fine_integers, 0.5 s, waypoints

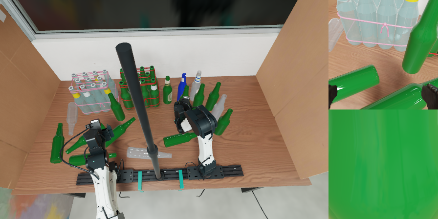R 444 -177 105, 93 -30 -19, -31 -95 -1, 66. L 215 319 212, 86 28 -43, 30 -95 -1, 90. Camera -200 -23 1008, 55 -1 -84, -4 -100 -1
44411,-17702,10493,22502,-3662,18681,6583,21537,31907,21154,-24877,-3764,-15726,9045

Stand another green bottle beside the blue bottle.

44476,-17665,10633,22552,-3703,18614,9078,21533,31911,21155,-24884,-3771,-15713,9114
